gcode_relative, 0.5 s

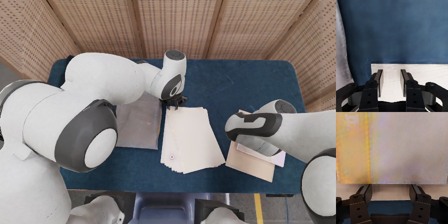R 393 -331 22, 2 6 -100, -96 28 0, 52. L 502 -3 25, -19 0 -98, 1 -100 0, 25. Camera 154 -17 858, 36 4 -93, 9 -100 -1

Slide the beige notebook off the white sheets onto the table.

T1 G91 G1 X-2.0 Y-8.2 Z-0.2 A0.0 B0.0 C0.0 S51.9
T2 G91 G1 X0.0 Y0.0 Z0.0 A0.0 B0.0 C0.0 S25.2
